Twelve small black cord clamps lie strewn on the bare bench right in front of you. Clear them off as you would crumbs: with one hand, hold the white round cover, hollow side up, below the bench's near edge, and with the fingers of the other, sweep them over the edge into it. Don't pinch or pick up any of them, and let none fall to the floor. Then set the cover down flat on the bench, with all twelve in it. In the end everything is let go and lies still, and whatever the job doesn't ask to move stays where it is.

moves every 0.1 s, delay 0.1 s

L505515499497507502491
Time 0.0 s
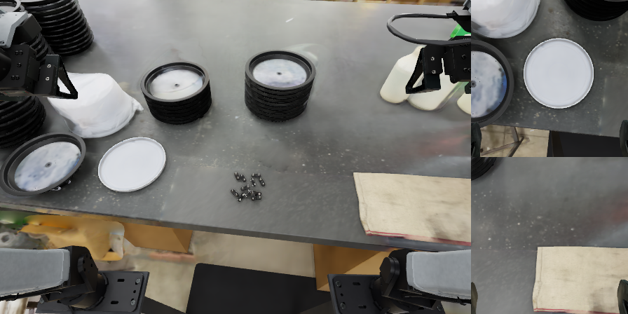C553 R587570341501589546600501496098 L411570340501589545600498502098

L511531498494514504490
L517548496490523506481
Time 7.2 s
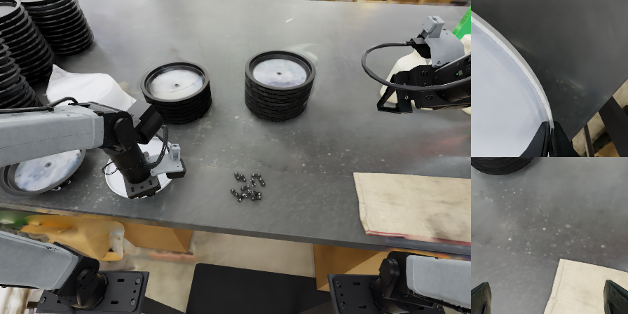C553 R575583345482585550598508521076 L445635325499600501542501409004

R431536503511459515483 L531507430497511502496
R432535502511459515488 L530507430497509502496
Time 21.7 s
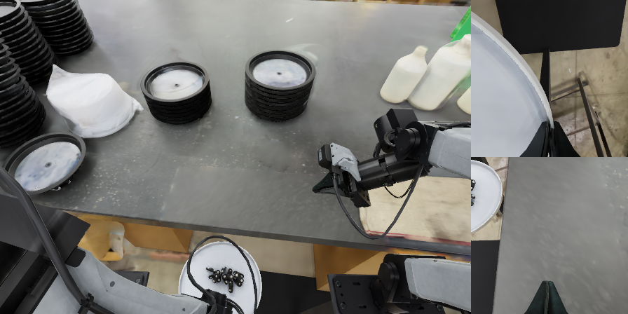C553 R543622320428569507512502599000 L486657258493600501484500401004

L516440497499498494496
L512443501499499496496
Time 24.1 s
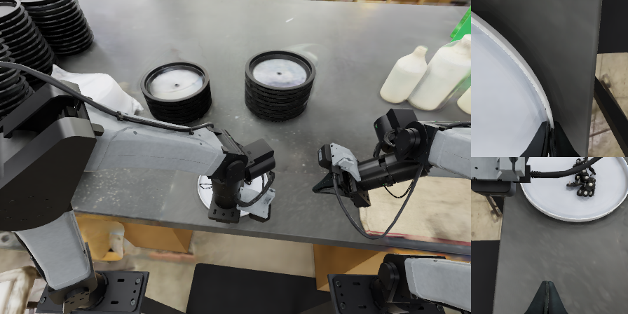C553 R543622320428569507512502599000 L493645317497600500486499401004

hold
L500501499499500500514
L500501500499500500507
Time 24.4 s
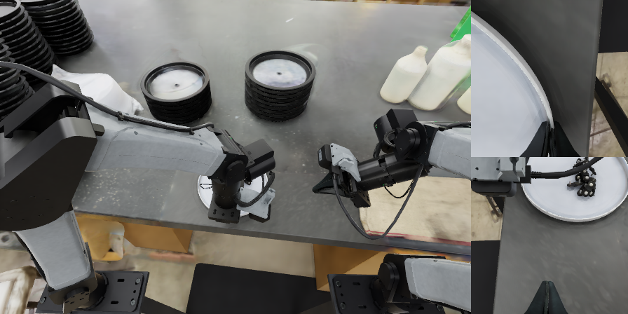C553 R543622320428569507512502599000 L493645317497600500486499401005

hold
hold
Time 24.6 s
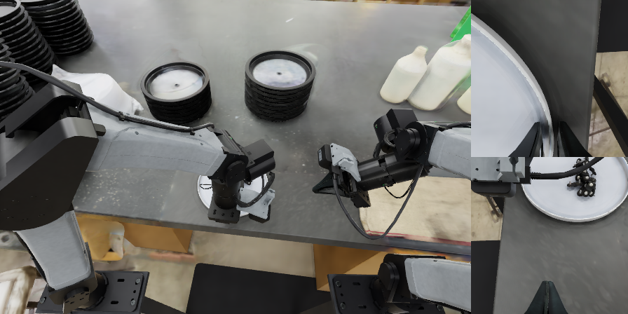C553 R543622320428569507512502599000 L493645317497600499486499401012

hold
hold
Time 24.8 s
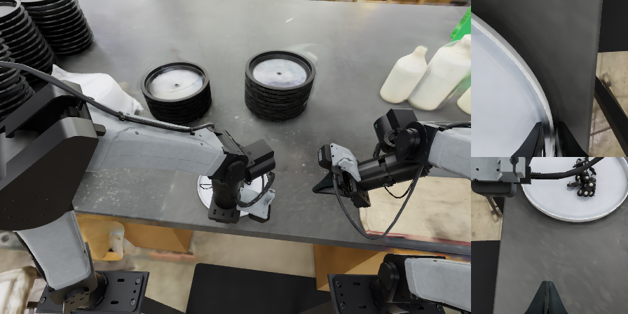C553 R543622320428569507512502599000 L493645317497600500486499401011

hold
R500500500500500500514 L501496499500500499507
R500500500500500500509 L501493499500500499507
R500500500500500500512 L501481500500500499510
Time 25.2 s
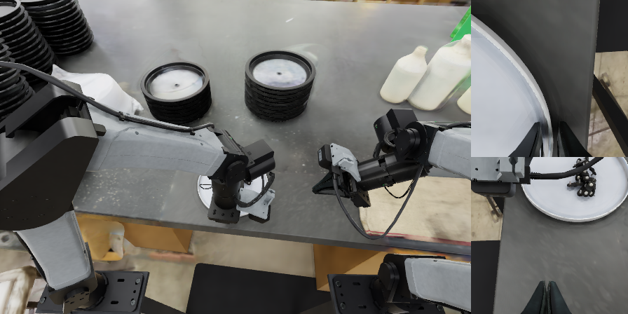C553 R543622320428569507512502599007 L493645317497600498486498401015

R500500500500500500505 L502468502501500499506
R500500500500500500512 L501452505502500498500
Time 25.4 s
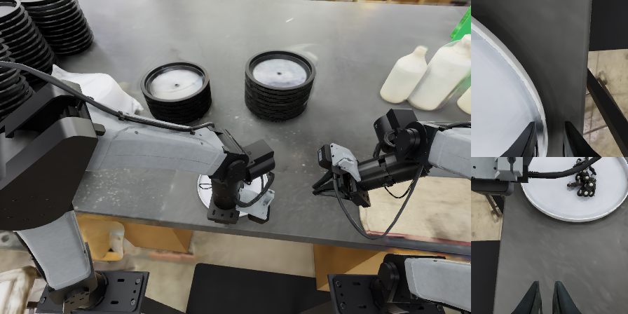C553 R543622320428569507512502599013 L492644316494600497486496401021

R500500500500500500509 L500441507504500495500
R500500500500500500505 L480443511505500493500
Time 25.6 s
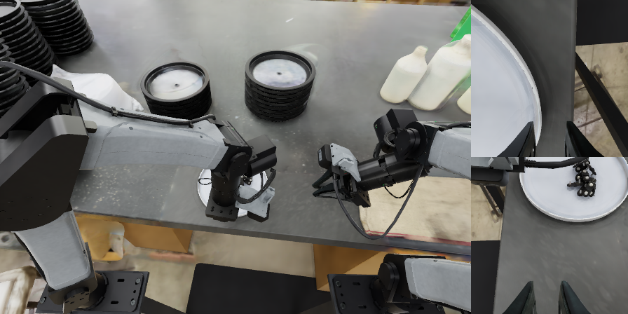C553 R543622320428569507512502599021 L491639315492600495486494401023

L460452514505500493500
L441463514504500495500
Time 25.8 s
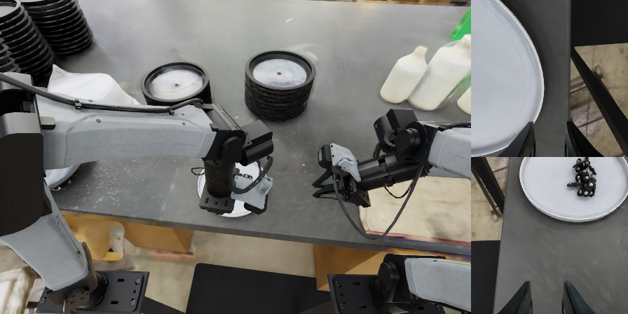C553 R543622320428569507512502599023 L488630317495600497486496401023

L431473508502502498500
L430478506501503500500
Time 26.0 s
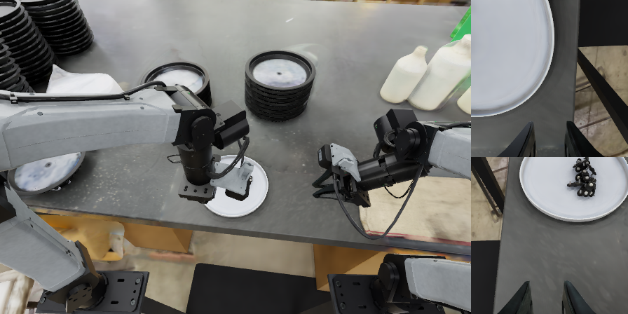C553 R543622320428569507512502599023 L478624320497600498489498401023

L432479505502504500500
L443483504502505499500
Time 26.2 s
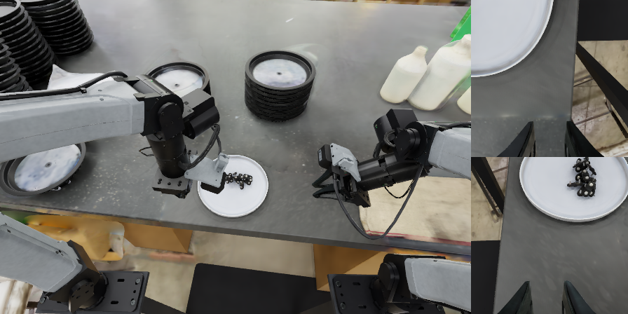C553 R543622320428569507512502599023 L466621322497600497491497400023

L453486502502506499500
L472492499501506500500
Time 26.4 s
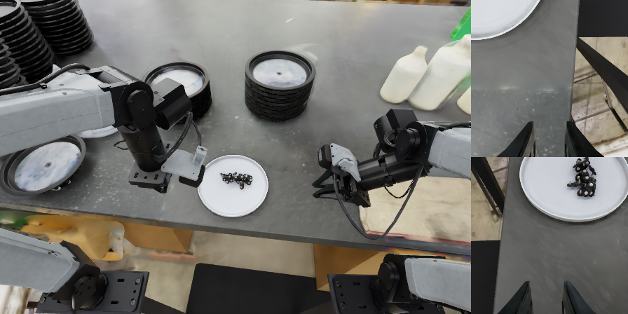C553 R543622320428569507512502599023 L457618323498600498491498400023

L486496496501505500500
L493498495501504500500
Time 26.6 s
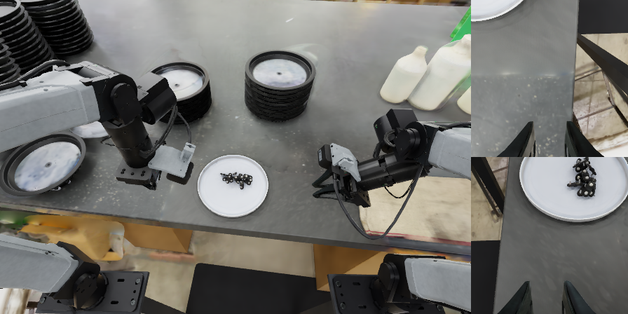C553 R543622320428569507512502599023 L453617324498600498488498401023

L494498494
L494498495
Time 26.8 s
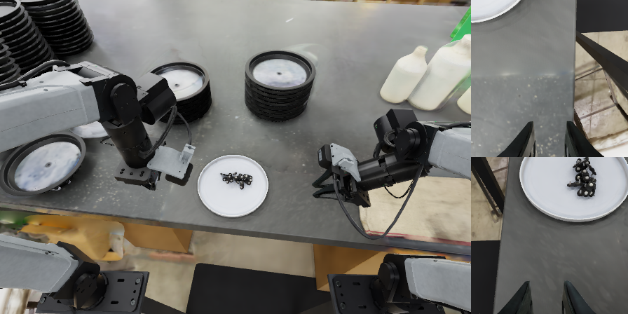C553 R543622320428569507512502599023 L453617324498600498486498401023

L495498495
L496498497
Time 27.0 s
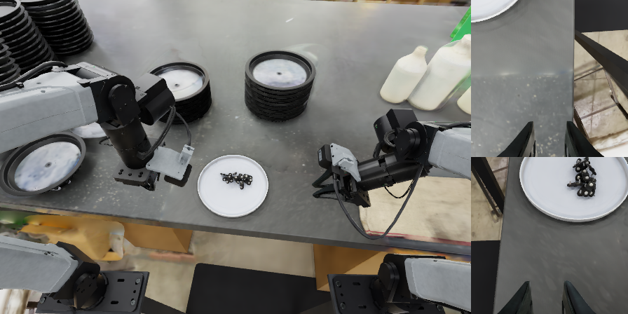C553 R543622320428569507512502599023 L453617323499600499485498401023

L497499498
L498500499
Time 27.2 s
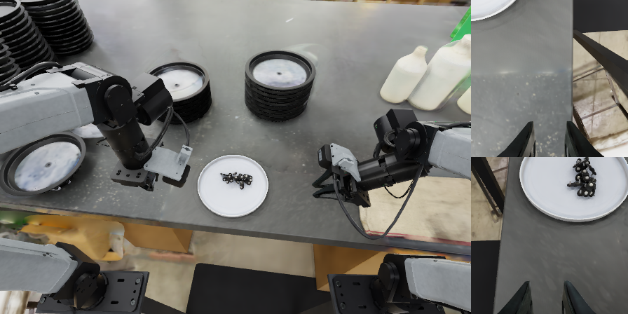C553 R543622320428569507512502599023 L452616323499600499485499401023

hold
hold
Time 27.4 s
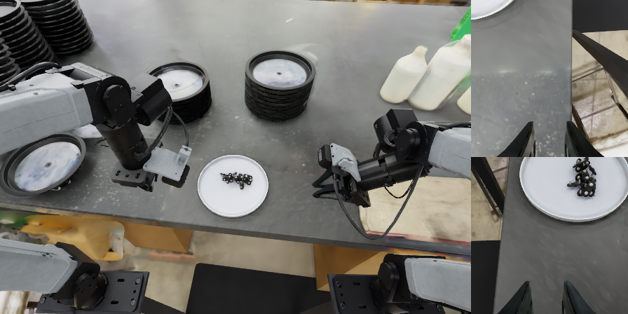C553 R543622320428569507512502599023 L452616322499600499486499401023

hold
hold
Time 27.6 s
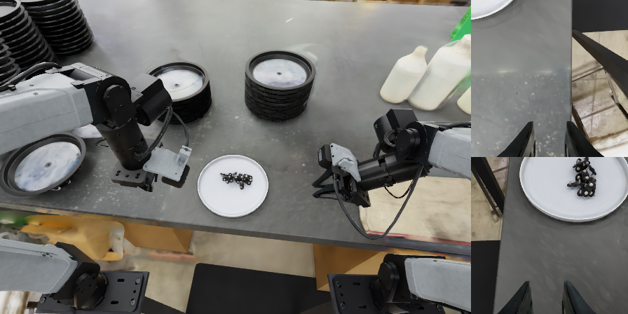C553 R543622320428569507512502599023 L452616322499600499486499401023

hold
hold
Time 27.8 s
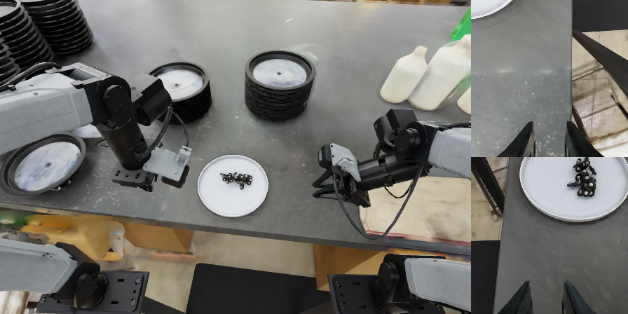C553 R543622320428569507512502599023 L452616322499600499486499401023

hold
hold
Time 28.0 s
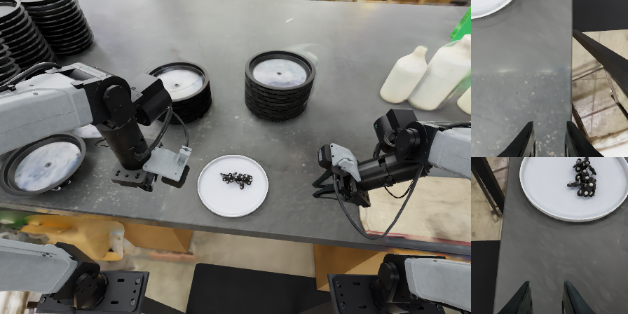C553 R543622320428569507512502599023 L452616322498600499486499401023

hold
hold
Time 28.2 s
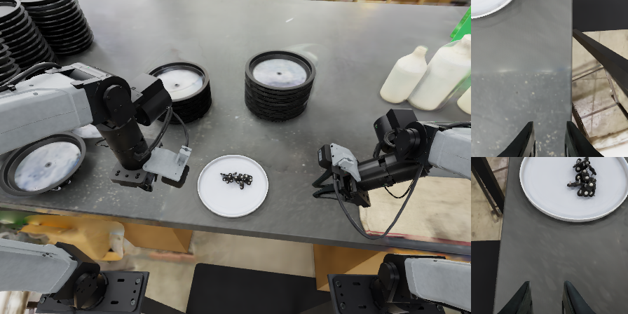C553 R543622320428569507512502599023 L452616322498600499486499401023

hold
hold
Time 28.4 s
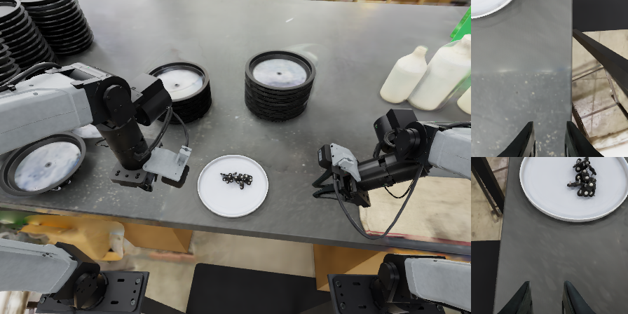C553 R543622320428569507512502599023 L452616322498600499486499401023

done
